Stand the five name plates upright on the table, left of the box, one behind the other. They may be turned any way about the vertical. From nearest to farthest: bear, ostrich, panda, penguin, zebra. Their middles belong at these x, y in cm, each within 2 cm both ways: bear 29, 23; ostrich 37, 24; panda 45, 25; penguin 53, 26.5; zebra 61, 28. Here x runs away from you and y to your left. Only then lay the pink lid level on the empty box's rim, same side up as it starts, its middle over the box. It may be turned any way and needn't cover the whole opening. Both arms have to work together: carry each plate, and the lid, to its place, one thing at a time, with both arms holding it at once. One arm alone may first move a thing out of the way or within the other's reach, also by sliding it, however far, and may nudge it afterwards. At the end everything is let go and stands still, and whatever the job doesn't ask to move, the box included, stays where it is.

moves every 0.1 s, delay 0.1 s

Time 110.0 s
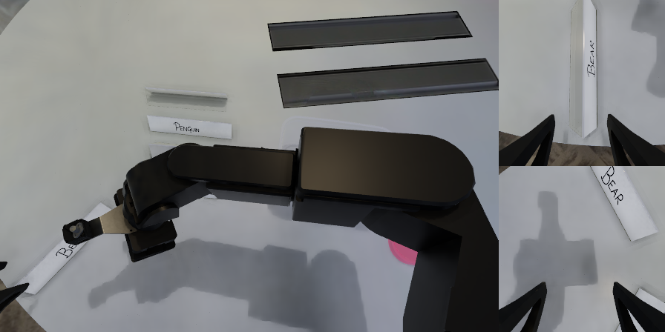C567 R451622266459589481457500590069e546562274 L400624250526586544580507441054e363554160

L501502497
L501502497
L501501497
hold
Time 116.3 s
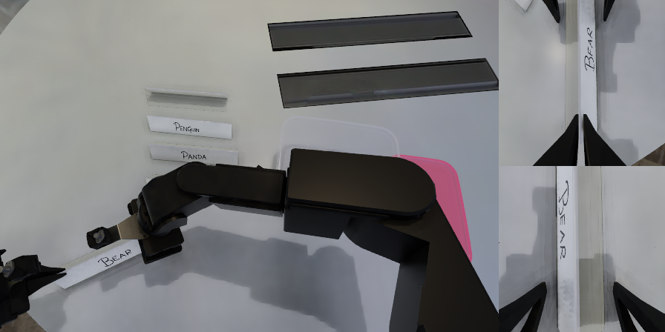C567 R451637266458589480457500590069e545574273 L419625251542587526544506410005e361554179

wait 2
R500502500
R500504500
R500503500
hold
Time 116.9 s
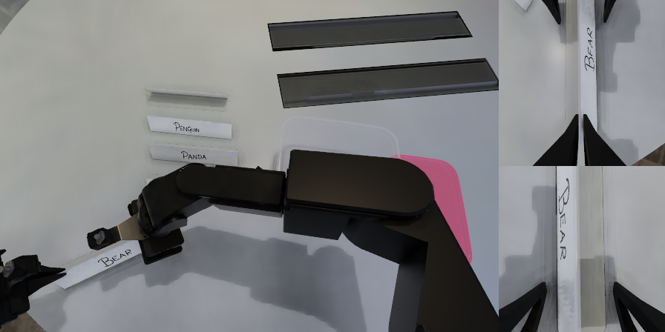C567 R451638266458589480457500590069e544575273 L419625251542587526544506410005e361554179

R500501501500500500460
R501501500500500500460
R501501500500500499460
R500501500500500499460
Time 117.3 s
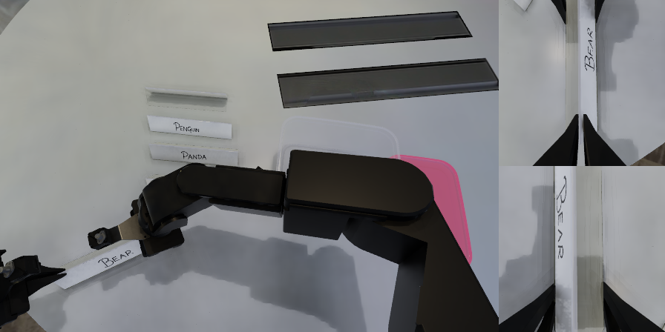C567 R451638266458589481457500590043e544575273 L419625250543587526544506410005e361554179

R500500500499500500460
R500499500500500500460
L500500500500500500540
R500498500 L500500500500500500540
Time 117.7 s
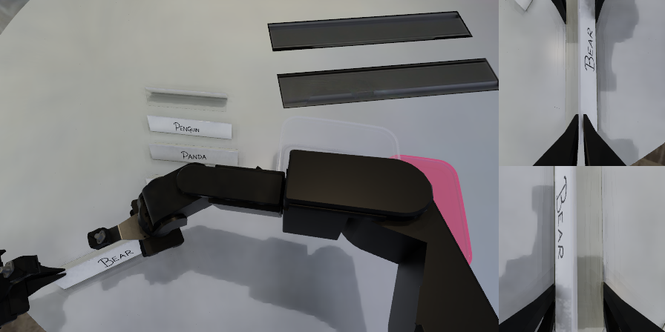C567 R451638266458589480457500590043e544575273 L419625251543587526544506410009e361554179

R500494500 L499502500499500499540
R500490499 L499504500498500498526
R500486500 L497506500498500498513
R500482501 L495508500497499498505
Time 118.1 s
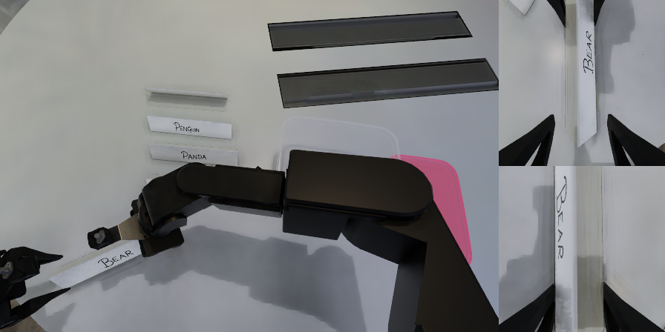C567 R451638266459589480457501590043e544575273 L420625250545585526543505410056e361554179

R499481502 L493509500497498499500
R499486502 L495508500497499499500
R500488502 L496508498496500499500
R501487501 L495509498496499499500
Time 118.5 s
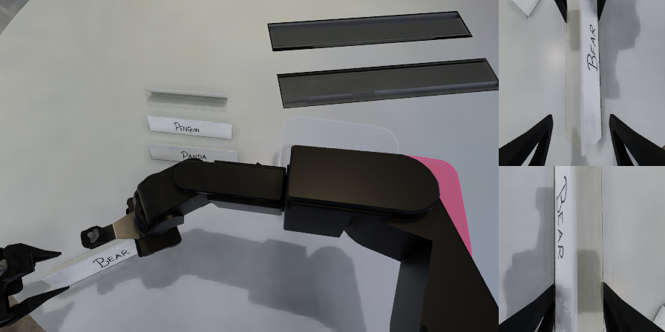C567 R451634266459589480457501590043e544572273 L419625251546585526543504410059e361554179

R500485502 L496510498496499499500
R500485502 L497510497496500499500
R500488502 L498509498496500499500
R501490502 L498508499497499500500
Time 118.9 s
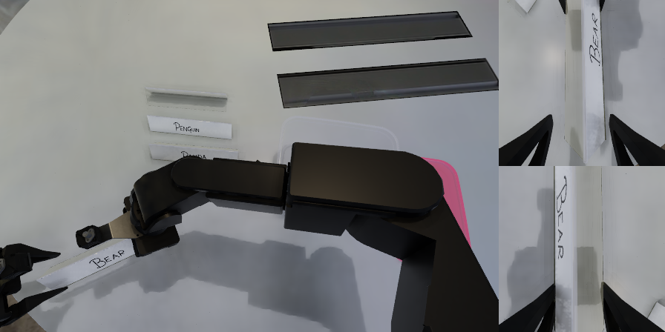C567 R450631266459589480457501590043e544571274 L418626251548584525543503410059e361554179

R501492502 L499508498497499500500
R501493502e503501500 L499507497497500500500
R501493503e503501500 L500507497497500500500
R500495501 L499505499
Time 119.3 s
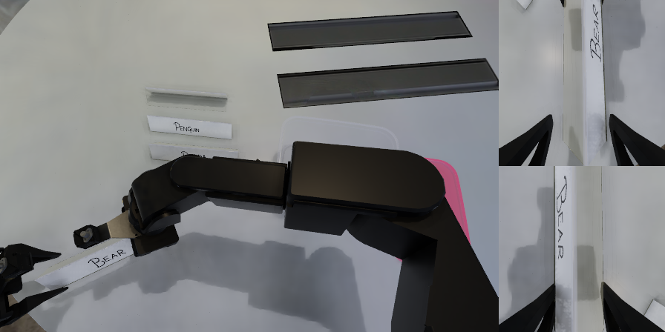C567 R450630266459589480457500590043e545570274 L418627251547585524543502410059e361554180

L500503499
hold
R502500502
R501500502
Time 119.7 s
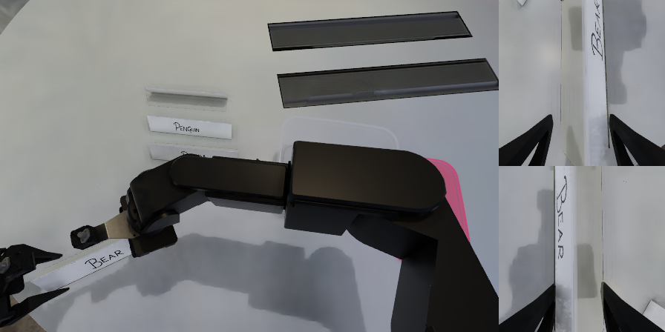C567 R450629266459589480457500590043e545570274 L418628251548585524544501410059e361554180

hold
hold
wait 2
R500500501 L500499500500500500460
R500499501 L500498500500500500460
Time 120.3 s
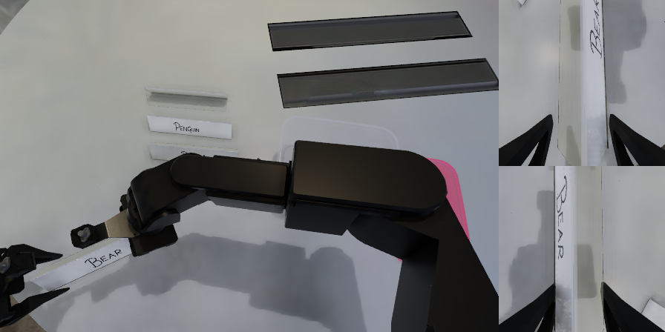C567 R450629266459589480457500590043e545570274 L418628251548585523544500410052e361554180

L500498500500500500460
R500498500 L500497501500500499460
R508494501500502500490 L506493505500503499460
R516490503500505500490 L512489510501505500460
